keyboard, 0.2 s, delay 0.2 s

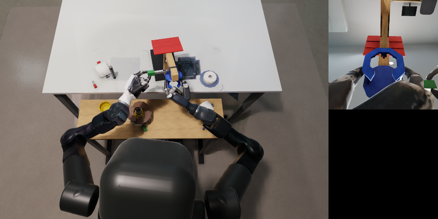R 45 837 475, -15 -20 97, -99 2 -15, 57, tips -1 78 171, 6 151 175, -6 102 117, -26 105 118, -44 107 116. L -55 787 476, 82 -47 32, -18 33 93, 16, tips -6 85 180, -5 127 183, 9 98 122, 27 101 123, 45 104 119. Camera 1085, 0 93 37, 100 0 0

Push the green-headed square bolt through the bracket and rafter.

R> x45 L> x16
